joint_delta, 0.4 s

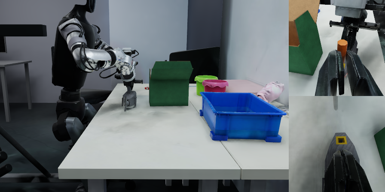R joints -42 -49 47 -24 29 43 37, 218 -8 70, 6 70 -71, 100 -8 0, 0. L joints -12 71 -36 -17 -46 -18 -34, 213 62 142, 28 -93 -23, -96 -28 -6, 10. Camera 307 -1138 272, -2 98 -20, 100 2 0

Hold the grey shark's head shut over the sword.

L455400453496525564569490
